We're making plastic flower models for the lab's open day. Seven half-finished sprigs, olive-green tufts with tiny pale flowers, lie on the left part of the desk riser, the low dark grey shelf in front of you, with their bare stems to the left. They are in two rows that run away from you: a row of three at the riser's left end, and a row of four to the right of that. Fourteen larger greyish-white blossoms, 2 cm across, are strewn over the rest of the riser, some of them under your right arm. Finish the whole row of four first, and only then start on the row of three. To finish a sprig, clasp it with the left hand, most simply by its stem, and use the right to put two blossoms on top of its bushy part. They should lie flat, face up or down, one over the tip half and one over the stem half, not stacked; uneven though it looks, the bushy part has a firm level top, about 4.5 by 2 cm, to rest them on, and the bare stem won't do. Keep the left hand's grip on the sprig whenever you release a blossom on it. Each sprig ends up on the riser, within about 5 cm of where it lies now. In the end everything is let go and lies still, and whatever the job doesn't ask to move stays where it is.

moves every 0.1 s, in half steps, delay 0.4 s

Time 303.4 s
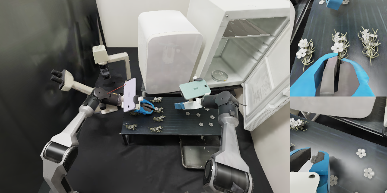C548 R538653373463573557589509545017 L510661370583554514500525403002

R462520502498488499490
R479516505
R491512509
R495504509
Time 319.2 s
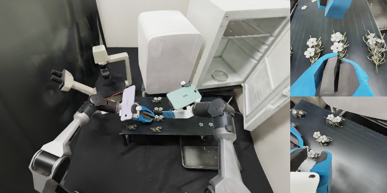C548 R534648357464572560589507544038 L509661357584554509494525403002

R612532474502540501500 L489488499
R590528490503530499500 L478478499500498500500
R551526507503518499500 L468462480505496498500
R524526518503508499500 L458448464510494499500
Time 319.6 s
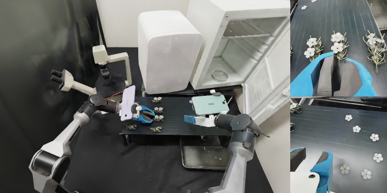C548 R560654350484574566599510513038 L509661357584554509494525403014

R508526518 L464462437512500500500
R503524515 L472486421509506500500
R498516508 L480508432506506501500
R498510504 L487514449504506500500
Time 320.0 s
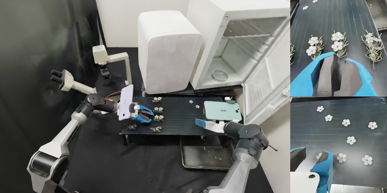C548 R572659350493573568600509500038 L506657355584553510495527404014

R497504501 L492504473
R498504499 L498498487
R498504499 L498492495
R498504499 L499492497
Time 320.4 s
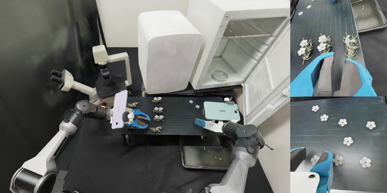C548 R572661352494573568600509500038 L502656344584554510492530405015

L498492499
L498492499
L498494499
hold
